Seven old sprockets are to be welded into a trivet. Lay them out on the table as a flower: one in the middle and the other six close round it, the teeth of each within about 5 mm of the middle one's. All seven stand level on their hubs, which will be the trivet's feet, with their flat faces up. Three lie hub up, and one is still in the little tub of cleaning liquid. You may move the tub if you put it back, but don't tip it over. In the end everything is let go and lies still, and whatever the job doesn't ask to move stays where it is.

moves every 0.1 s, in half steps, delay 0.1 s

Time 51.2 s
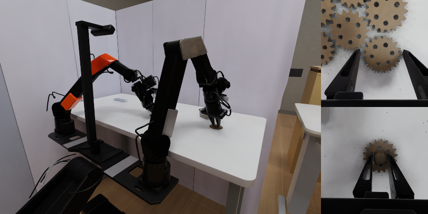C517 R568577422533590528564501423019 L494576457547587515526502403067

R498502499500500500481 L492476493
R498496499500500500481 L493458496488492492500
R498492499500500500481 L494446500478484484500
R485476506504500506490 L492442510460474474506
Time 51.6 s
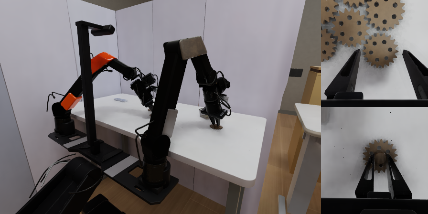C517 R567577421532590528564501423019 L493571456549587510530494405067

R475464513508500513490 L494440523446464465506
R448450542522502528490 L493442534441458461500
R427444566533502541490 L492440535438454458500
R404444584540500551490 L489442534438456458500
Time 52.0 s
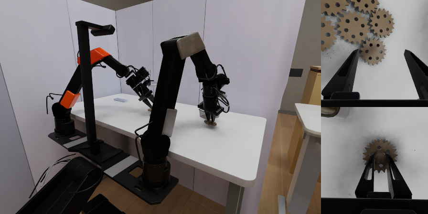C517 R556570428513591539560524424019 L493561460569572493547448429072

R395446593544500559490 L487446534440458459500
R390448594545500561490 L489448532444458460500
R392450590544500559490 L490452528443460462500
R401456583542500552490 L489456526443462462500
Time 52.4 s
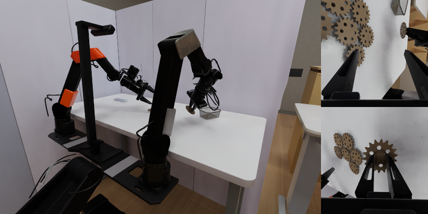C517 R535559447478572566536569437019 L493551466589546492542413475072

R404462573538498551490 L489458526441460461500
R418468561531498540490 L496468524449466468500
R430474552527498532490 L504478518460472474500
R439476543524498529490 L509492511476484484500
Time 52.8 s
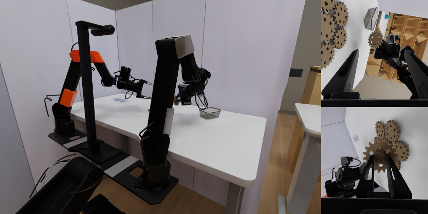C517 R519552460461545580510589455019 L492541471598520503519404518072

R444480536523496527490 L512510502489494496500
R449484533520498523490 L509516497
R451484534518498523490 L506510496
R456484532518498521490 L501506496
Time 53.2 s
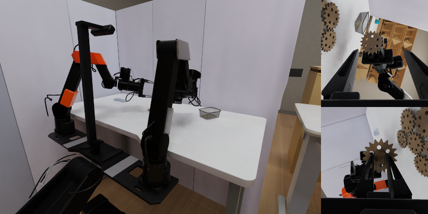C517 R511548466454528585494594466019 L494542472598518505516404523072

R459486528517498518490 L499506496
R470490520511498512490 L499506496
R478492514508498507490 L501506498
R491492508505500504490 L501504498
